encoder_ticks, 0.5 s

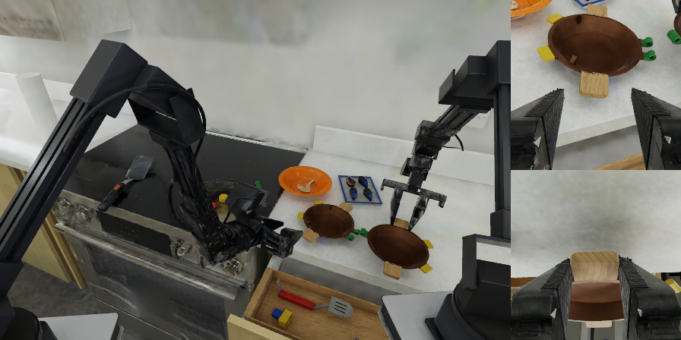R joints -20 49 -5 8 73 6, 356 -399 59, -41 28 -87, -54 -84 -2, 34. L joints -50 46 34 5 -61 -10, 320 -102 101, 56 -76 -32, -75 -63 19, 53. Camera -186 16 596, 84 -6 -54, -8 -100 0
1821,2600,1992,2139,2884,2117,34,1483,2568,2436,2111,1355,1937,53

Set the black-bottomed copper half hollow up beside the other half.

1812,2647,1973,2129,2862,2125,0,1459,2587,2398,2062,1392,2031,54
